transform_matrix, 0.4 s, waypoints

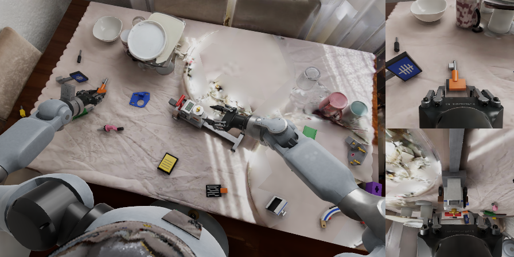R 470 114 129, 6 86 -50, -100 7 0, 57. L 387 609 13, 69 14 -71, 18 -98 -2, 42. Camera 100 -12 1011, 31 16 -94, 46 -89 0
right matrix: -0.034 -0.998 0.061 0.470 -0.498 0.070 0.865 0.114 -0.867 -0.001 -0.499 0.129; gripper: 0.057
left matrix: 0.703 0.183 0.688 0.387 0.117 -0.983 0.142 0.609 0.702 -0.020 -0.712 0.013; gripper: 0.042

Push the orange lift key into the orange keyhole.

right matrix: -0.034 -0.998 0.061 0.471 -0.497 0.070 0.865 0.114 -0.867 -0.001 -0.498 0.129
left matrix: 0.698 0.182 0.692 0.389 0.115 -0.983 0.142 0.600 0.706 -0.020 -0.708 0.038; gripper: 0.000
